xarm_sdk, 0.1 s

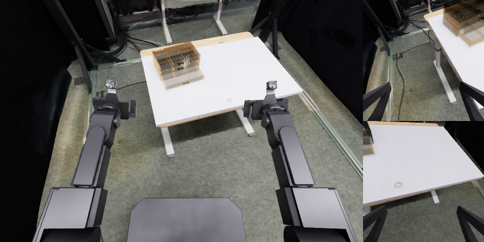R 602 -288 173, 83 -12 -55, -5 -99 15, 99. L 607 267 179, 84 8 -53, 0 -99 -15, 99. Base. Camera 218 24 689, 50 0 -86, 0 -100 0
right.set_servo_cartesian([602.5, -288.0, 172.5, 164.7, -55.4, 10.0])
right.set_gripper_position(844)
left.set_servo_cartesian([606.7, 266.6, 179.2, -163.9, -56.6, -13.7])
left.set_gripper_position(844)
base.move(0.0, 0.0, 0.0)

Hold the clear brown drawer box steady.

left.set_servo_cartesian([606.7, 266.7, 179.1, -163.9, -56.5, -13.7])
base.move(10.0, -1.1, 0.3)
